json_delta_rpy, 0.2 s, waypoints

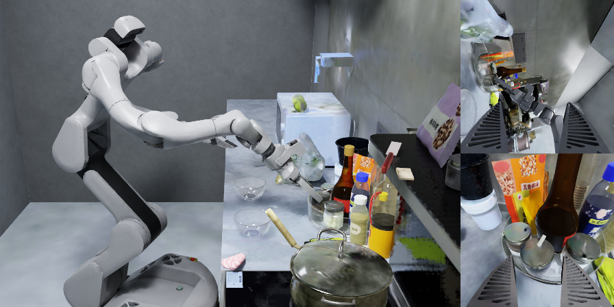R 735 3 107, 61 36 -71, 51 -86 -1, 92. L 357 167 247, 88 -42 21, -25 -6 97, 119. Camera 1023 -1664 864, -32 88 -34, 94 34 0

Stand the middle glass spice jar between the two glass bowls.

{"right": {"position": {"x": 9.7, "y": 6.8, "z": -9.1}, "rotation": {"roll": 0.1, "pitch": -0.1, "yaw": -0.1}, "grip": 0.78}, "left": {"position": {"x": -0.2, "y": 0.4, "z": 0.2}, "rotation": {"roll": 0.0, "pitch": 0.1, "yaw": 0.0}}}
